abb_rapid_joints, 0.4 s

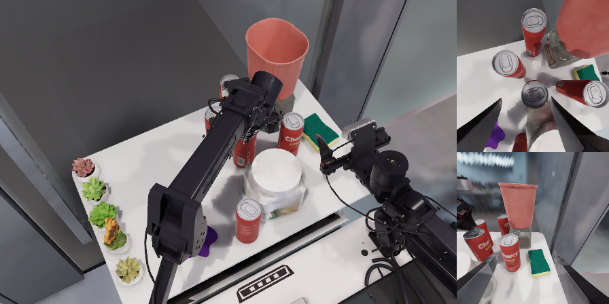R joints 7 2 0 -3 10 -2, 244 -304 186, 99 -7 -14, -6 -100 6, 87. L joints -55 133 132 -64 -23 -37, 365 -115 174, 46 -11 -88, -24 -97 -1, 83. Camera -153 191 1035, 47 -25 -85, -47 -88 0
T_ROB_R: MoveAbsJ [7.3,2.3,0.0,-2.6,10.1,-2.0], vmax, fine, tool0;
T_ROB_R: g_MoveTo 87.2;
T_ROB_L: MoveAbsJ [-55.0,133.4,132.0,-63.6,-22.6,-36.6], vmax, fine, tool0;
T_ROB_L: g_MoveTo 83.3;

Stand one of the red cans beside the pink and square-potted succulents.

T_ROB_L: MoveAbsJ [-55.4,138.3,140.2,-67.2,-23.7,-37.1], vmax, fine, tool0;
T_ROB_L: g_MoveTo 83.9;
